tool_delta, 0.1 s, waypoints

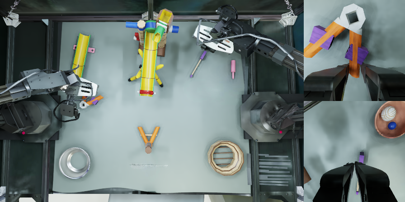R 215 789 272, -5 99 10, 90 9 -42, 0. L -265 824 116, 0 100 1, -98 0 19, 15. Camera 854, 0 100 7, 100 0 0

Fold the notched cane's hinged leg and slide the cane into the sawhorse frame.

R493483484513509486500 L493466469500500501485
